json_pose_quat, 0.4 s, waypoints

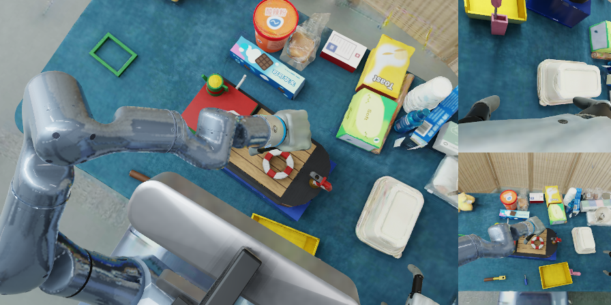R 312 -378 149, 31 46 -83, 91 11 40, 97, tips -21 77 139, -27 160 136, -31 81 85, -49 78 81, -63 79 64. L 392 30 230, -50 8 -86, 64 -63 -43, 81, tips 23 81 136, 35 149 137, 29 80 71, 47 78 67, 63 84 55. Camera 216 14 1083, 14 10 -99, 58 -82 0
{"right": {"position": [0.312, -0.378, 0.149], "rotation": [0.027, -0.601, -0.745, -0.287], "gripper": 0.097, "thumb": [-0.021, 0.077, 0.139], "index": [-0.027, 0.160, 0.136], "middle": [-0.031, 0.081, 0.085], "ring": [-0.049, 0.078, 0.081], "little": [-0.063, 0.079, 0.064]}, "left": {"position": [0.392, 0.030, 0.230], "rotation": [0.146, -0.876, -0.402, 0.220], "gripper": 0.081, "thumb": [0.023, 0.081, 0.136], "index": [0.035, 0.149, 0.137], "middle": [0.029, 0.080, 0.071], "ring": [0.047, 0.078, 0.067], "little": [0.063, 0.084, 0.055]}}

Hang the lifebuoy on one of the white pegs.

{"left": {"position": [0.390, 0.007, 0.207], "rotation": [0.001, -0.927, -0.226, 0.300], "gripper": 0.090, "thumb": [0.023, 0.079, 0.137], "index": [0.035, 0.151, 0.137]}}
